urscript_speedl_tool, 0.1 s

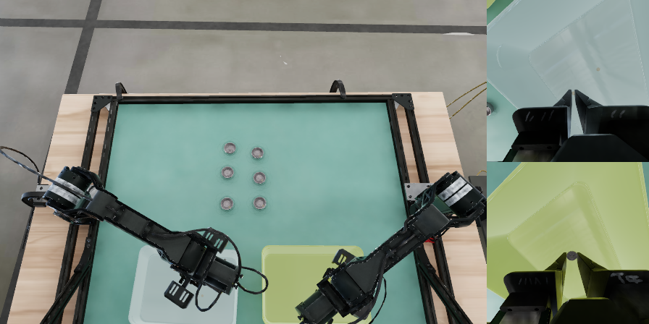R 188 977 94, -2 100 5, -54 3 -84, 17. L -122 977 143, -1 100 1, -53 0 -85, 5. Camera 1017, -1 91 41, 100 1 0

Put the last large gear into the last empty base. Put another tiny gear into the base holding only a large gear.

speedl(in_tool([-0.204, -0.088, -0.124, -0.05, -0.18, 0.02]), a=5) # right
rq_move(219) # right
speedl(in_tool([-0.019, -0.053, -0.137, 0.05, 0.13, -0.02]), a=5) # left
rq_move(255) # left
